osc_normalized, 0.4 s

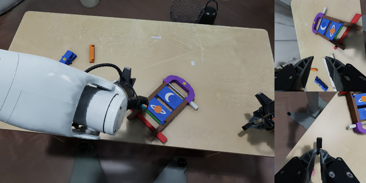R 422 -420 95, -8 22 -97, 76 64 8, 8. L 434 5 184, 56 -12 -82, -81 11 -57, 33. Camera 181 -62 745, 41 7 -91, 17 -99 0

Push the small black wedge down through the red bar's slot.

[0.124, 0.649, 0.160, 0.237, 0.064, 0.041, 1.00, 0.017, -0.095, 0.140, 0.126, -0.362, -0.643, 0.14]
